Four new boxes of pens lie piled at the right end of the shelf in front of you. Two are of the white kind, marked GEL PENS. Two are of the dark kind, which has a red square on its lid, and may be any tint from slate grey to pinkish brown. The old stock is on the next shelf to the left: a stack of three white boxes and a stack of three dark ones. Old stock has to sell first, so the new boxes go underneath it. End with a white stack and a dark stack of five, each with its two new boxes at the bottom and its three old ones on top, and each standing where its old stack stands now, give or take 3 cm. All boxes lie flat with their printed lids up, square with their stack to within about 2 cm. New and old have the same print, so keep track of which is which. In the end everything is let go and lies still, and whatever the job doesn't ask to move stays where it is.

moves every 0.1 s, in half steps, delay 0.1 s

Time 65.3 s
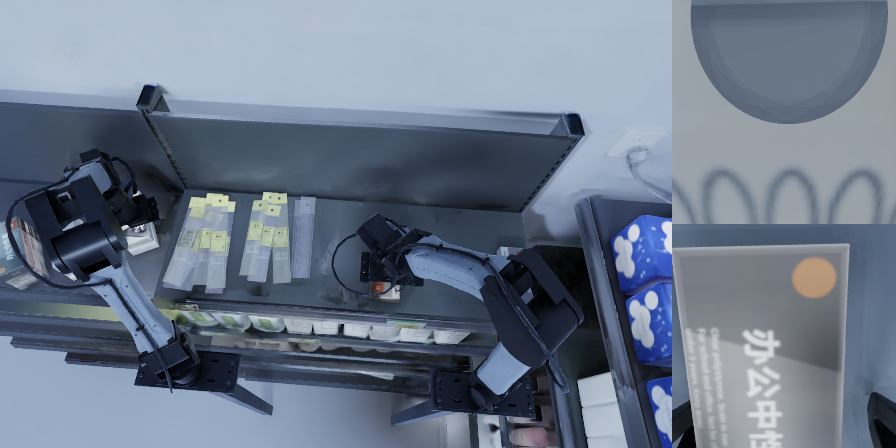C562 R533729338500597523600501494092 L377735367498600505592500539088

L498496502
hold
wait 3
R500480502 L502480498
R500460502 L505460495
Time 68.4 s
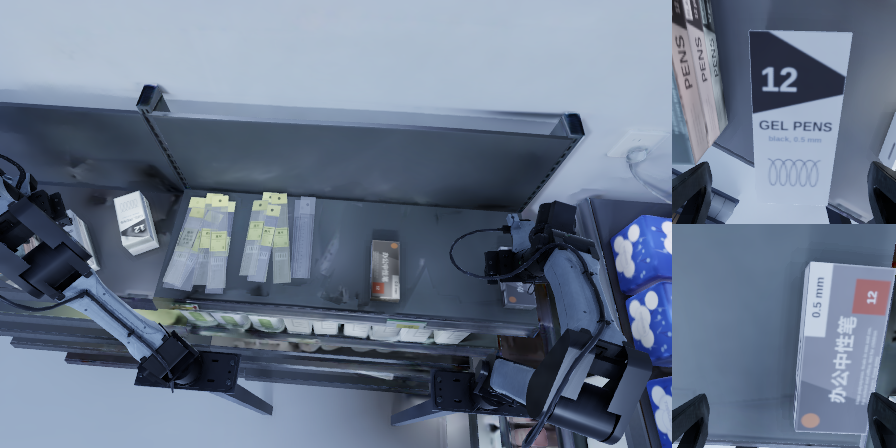C562 R597712333501598522600499503092 L341706350496600505586501550088

R525512508503484508500 L503510505
R527512510503488508500 L501508504
R527508512505490507500 L501502504
R518504515505490507500
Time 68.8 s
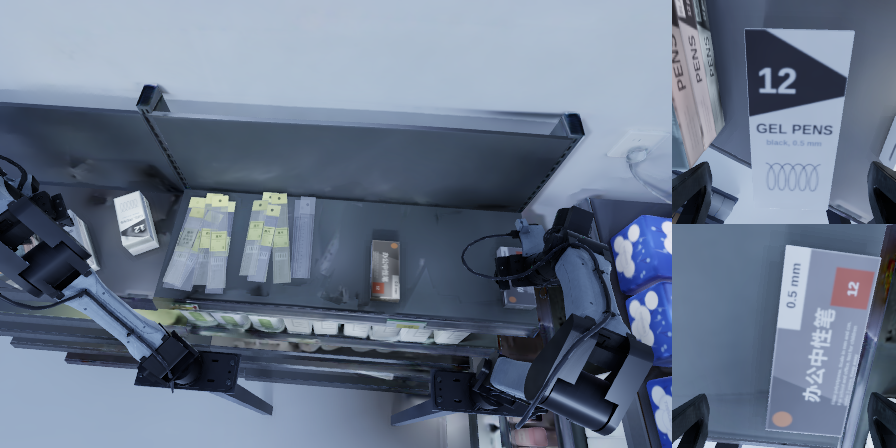C562 R603714331499598520600499508092 L341708351497600505587500550088

R516502514505492507500
R514504514505494509500
R514506512505496509500
R512506512505496509500
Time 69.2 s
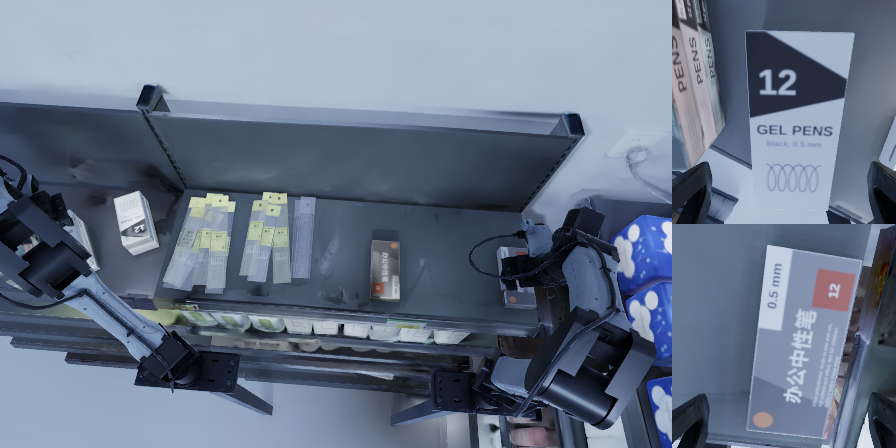C562 R606714331499598521599499510092 L341708351497600505587500550088

R512504512505496509500
R508504513505496509500
R504504515505496509500
R498504514505496509500
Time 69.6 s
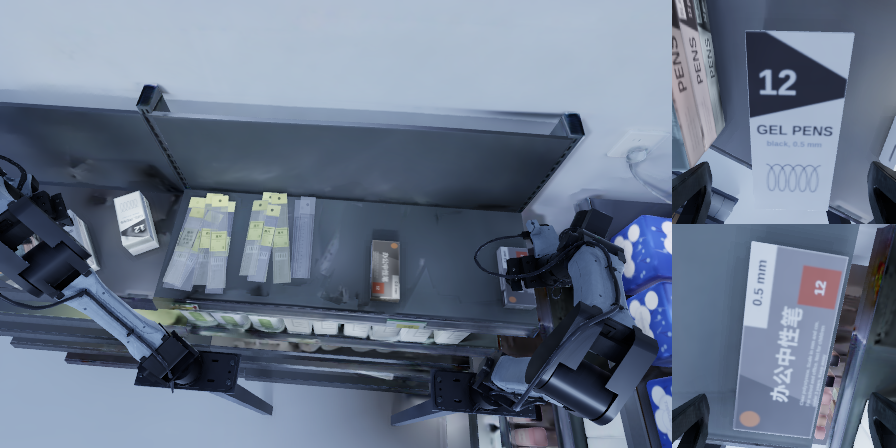C562 R608715331499598521599499511092 L341708351497600505587500550088

R498504514505496509500
R498502514505498509500
R498502514505498509500
R499502510505500507500
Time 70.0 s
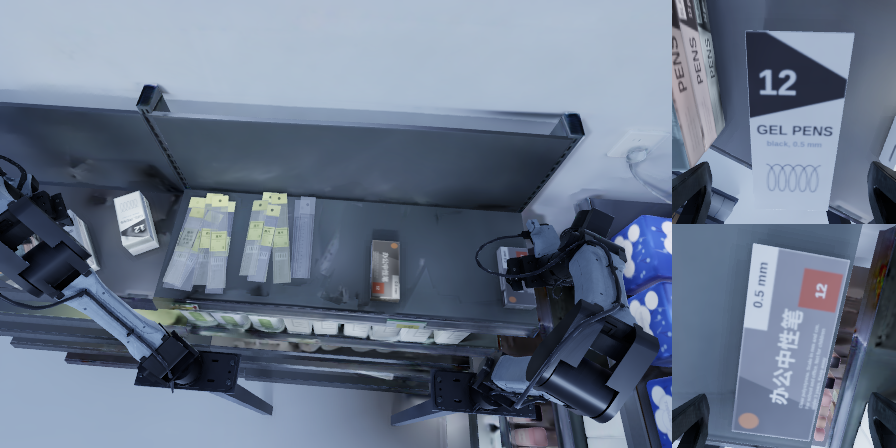C562 R608715332497598521599501512092 L341708351497600505587500550088

R497502506
R497502504
hold
hold
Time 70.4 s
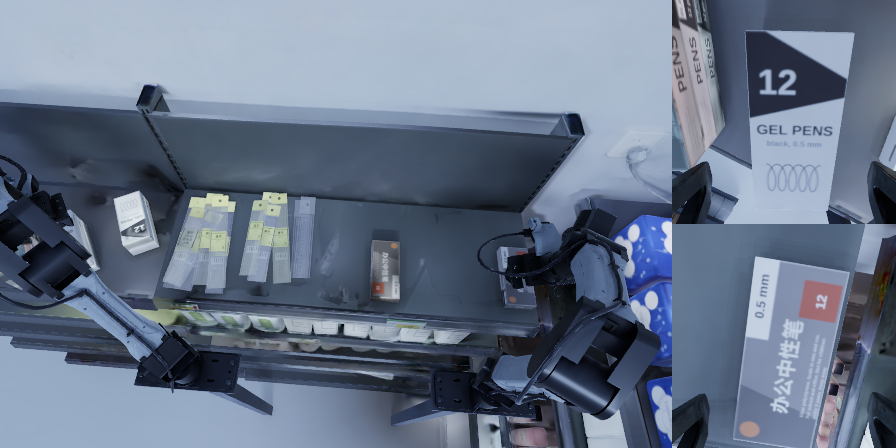C562 R608715333495597524599502512092 L341708351497600505587500550088

R499504496
R499504496
R499504496
R499504496
R499504496
R499504496
R499504496
R499502496
R499502496
R499502496
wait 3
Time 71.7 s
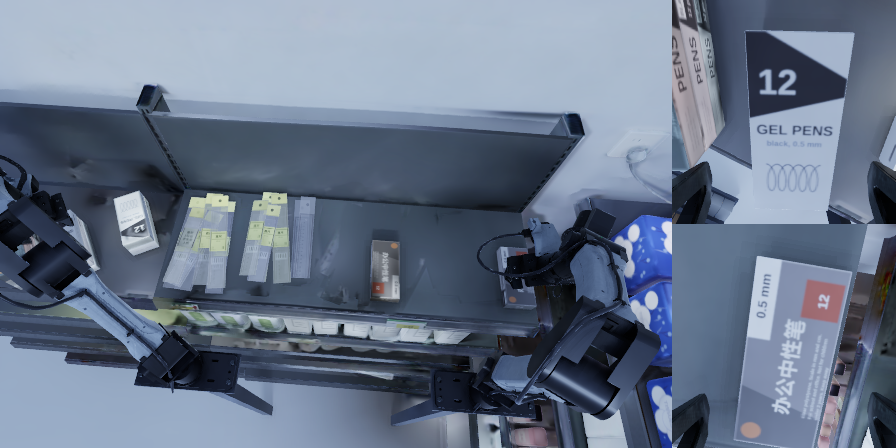C562 R608715333494597524599503512092 L341708351497600505587500550088

hold
L501518504
L503534506500502500500
R500506502498504500500 L503558506
R499512506498510500500 L505578505
R501518510498516500500 L503588506
R500522514500522500500 L499590508
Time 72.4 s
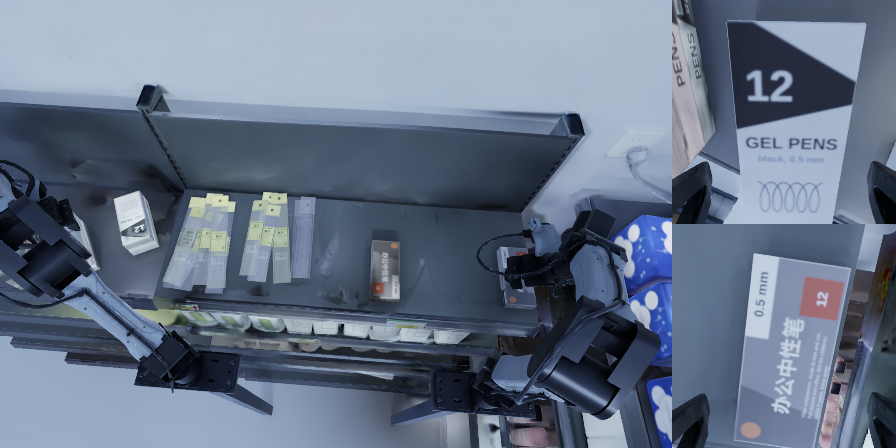C562 R608716333495597523600503509092 L342715350498600504587499550088

R501526518500524498500 L495588509
R501528518502526498500 L495584509
R503544519502520498500 L497570506
R506558515502514498500 L502558502
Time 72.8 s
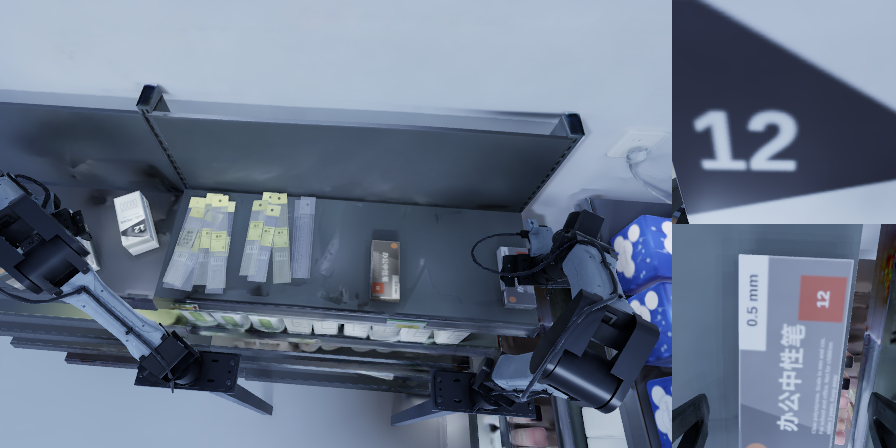C562 R607720334497598522600503499092 L342727350499600503587499550088

R506558515505508497500 L502538502
R508546517506506497500 L499524504
R509522521509502495500 L499514504
R509506523509502495500 L504514501
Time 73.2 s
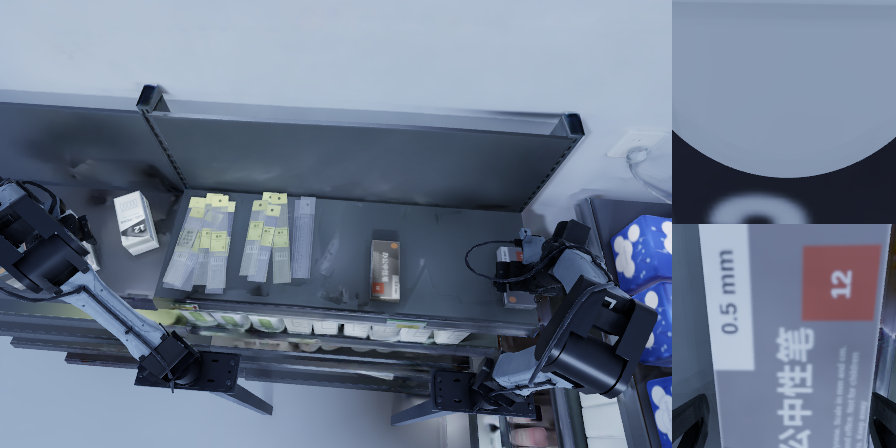C562 R607730333497598520600504495092 L342732351497600505587500550088

R507500519507500495500 L506514499
R504500513 L506514499
R501500508 L506512497
R501502508 L506508499
